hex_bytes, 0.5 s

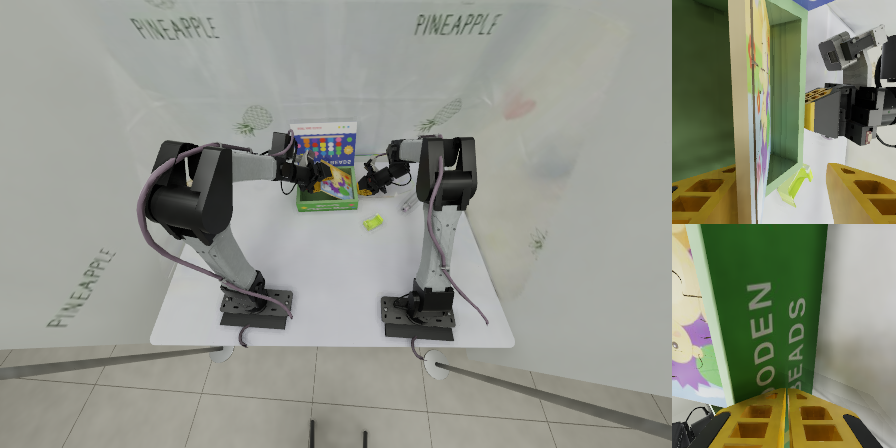R 85 592 482, -76 64 -5, 64 77 4, 0. L -33 519 468, 78 56 28, 58 -82 4, 41. Camera 624, 0 87 49, 100 1 0

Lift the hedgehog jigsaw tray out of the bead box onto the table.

800800801800800800FFB8057A08057FC7FC809D77
